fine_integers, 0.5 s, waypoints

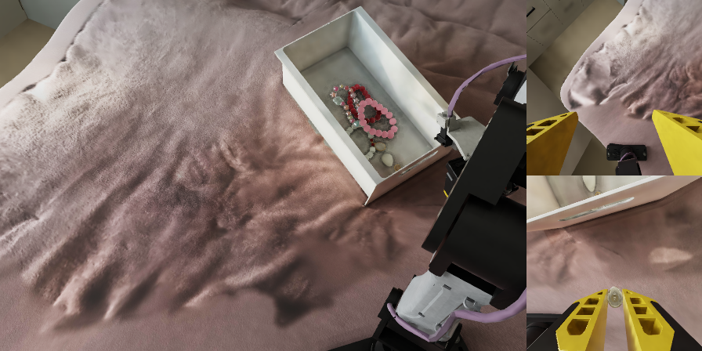R 171 -413 87, 14 -2 -99, 8 -100 3, 17. L 273 275 321, 49 2 -87, 0 -100 -2, 94. Camera -130 5 706, 56 -18 -81, -29 -96 1
17133,-41293,8678,31026,1208,2185,1715,27314,27490,32103,-30243,-3,-7890,9440

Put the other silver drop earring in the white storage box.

28567,-37396,13415,30318,3162,2125,1422,27304,27483,32107,-30248,-4,-7890,9440
